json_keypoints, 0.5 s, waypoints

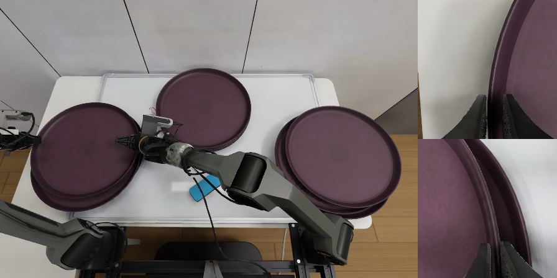R 323 235 57, 46 49 -74, 8 -86 -51, 6. L 323 578 75, 42 -15 -89, -10 -99 12, 9. Camera -1 -2 761, 42 -1 -91, -2 -100 0
{"right": {"points": [268.2, 176.3, 146.6, 322.3, 245.8, 64.0, 324.4, 223.2, 50.6]}, "left": {"points": [272.7, 596.6, 182.3, 321.9, 563.6, 76.9, 324.7, 592.7, 73.3]}}

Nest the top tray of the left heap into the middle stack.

{"right": {"points": [278.0, 153.6, 201.1, 332.2, 220.8, 117.2, 333.9, 203.8, 107.0]}, "left": {"points": [279.9, 577.0, 225.9, 329.0, 547.9, 119.8, 331.0, 567.6, 117.2]}}
